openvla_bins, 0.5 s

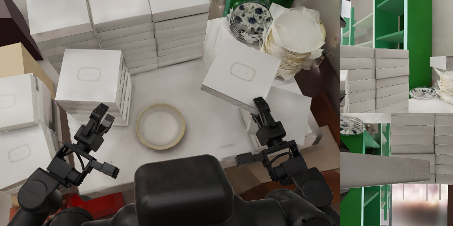R 265 -25 882, -31 -88 35, -2 -37 -93, 43. L -186 -5 869, 49 -82 29, 2 35 94, 80. Camera 1103, 0 -37 -93

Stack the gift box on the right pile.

171 179 135 128 159 205 53 25 136 151 127 129 128 191
